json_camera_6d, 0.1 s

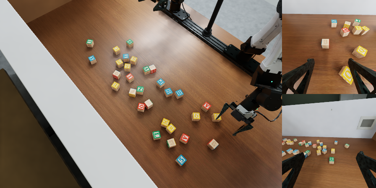R 31 -442 887, -71 66 -27, -71 -62 33, 100. L 355 130 751, -64 72 28, -65 -69 32, 84. Camera 794, -1 -46 -89
{"right": {"position": [0.031, -0.442, 0.887], "rotation": [-0.050, -0.428, -0.902, -0.707, -0.623, 0.335], "gripper": 0.100}, "left": {"position": [0.355, 0.130, 0.751], "rotation": [-0.422, -0.018, -0.906, -0.647, -0.695, 0.315], "gripper": 0.084}}

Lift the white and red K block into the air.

{"right": {"position": [0.031, -0.442, 0.887], "rotation": [-0.050, -0.428, -0.902, -0.707, -0.623, 0.335], "gripper": 0.100}, "left": {"position": [0.352, 0.147, 0.739], "rotation": [-0.443, -0.042, -0.895, -0.641, -0.683, 0.349], "gripper": 0.083}}
